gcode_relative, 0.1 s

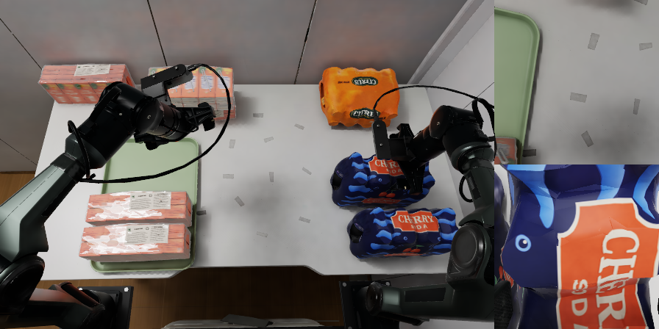R 294 -373 159, 2 4 -100, 100 -3 2, 85. L 348 107 259, 36 -21 -91, 20 -94 29, 100. Camera 2 -2 862, 40 -3 -92, -1 -100 2

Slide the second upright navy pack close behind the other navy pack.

T1 G91 G1 X-1.4 Y-2.3 Z-0.3 A-0.1 B0.0 C0.3 S46.5
